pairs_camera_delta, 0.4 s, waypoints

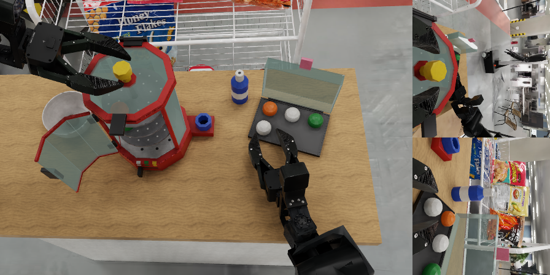R 143 -8 891, -15 -76 63, 98 -19 0, 46. L -153 -124 705, 95 23 21, -12 90 -41, 56. Camera 851, -9 -43 -90

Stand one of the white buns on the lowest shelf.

R: position x=-3 y=-11 z=+26 rotation rx=+0.2 ry=-0.1 rz=+0.0 grip=+2 | L: position x=+0 y=+0 z=+1 rotation rx=+0.0 ry=+0.0 rz=+0.0 grip=+1
